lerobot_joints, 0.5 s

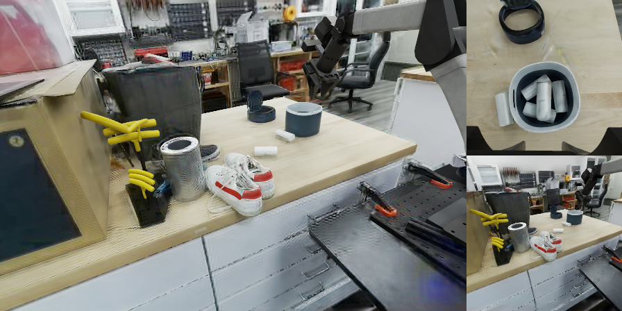R joints -4 127 125 -51 0 0, 536 -35 171, 59 -4 -81, -7 -100 0, 46. Camera -95 582 404, 81 -34 -48, -42 -90 -8
{"j1.pos": -3.6, "j2.pos": 127.4, "j3.pos": 125.2, "j4.pos": -51.4, "j5.pos": 0.3, "j6.pos": 0.2, "grip.pos": 62}

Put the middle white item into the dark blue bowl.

{"j1.pos": -3.6, "j2.pos": 124.3, "j3.pos": 122.0, "j4.pos": -49.3, "j5.pos": 0.4, "j6.pos": 0.2, "grip.pos": 62}
